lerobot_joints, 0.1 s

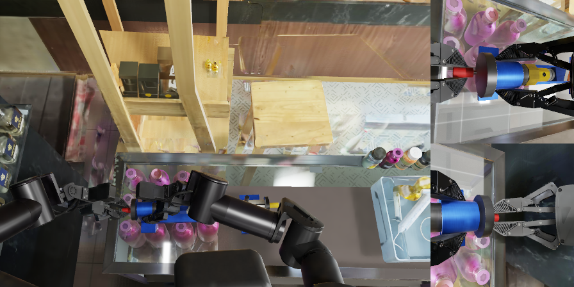R joints -47 -5 74 -87 -15 54 34, 342 218 73, -4 59 -81, 100 3 -3, 49. L joints 79 110 34 -95 38 -9 -34, 341 295 64, 2 -52 -85, -100 -5 1, 17. Camera 52 12 1342, 39 -1 -92, 2 -100 2
{"right_j1.pos": -46.6, "right_j2.pos": -5.1, "right_j3.pos": 73.6, "right_j4.pos": -87.3, "right_j5.pos": -15.2, "right_j6.pos": 53.8, "right_j7.pos": 34.5, "right_grip.pos": 47, "left_j1.pos": 79.0, "left_j2.pos": 110.3, "left_j3.pos": 33.7, "left_j4.pos": -94.9, "left_j5.pos": 38.0, "left_j6.pos": -8.9, "left_j7.pos": -34.4, "left_grip.pos": 17}

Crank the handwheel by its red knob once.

{"right_j1.pos": -46.7, "right_j2.pos": -5.1, "right_j3.pos": 73.5, "right_j4.pos": -86.9, "right_j5.pos": -15.0, "right_j6.pos": 53.8, "right_j7.pos": 34.3, "right_grip.pos": 4, "left_j1.pos": 79.2, "left_j2.pos": 110.8, "left_j3.pos": 34.1, "left_j4.pos": -94.1, "left_j5.pos": 38.3, "left_j6.pos": -9.4, "left_j7.pos": -34.5, "left_grip.pos": 0}
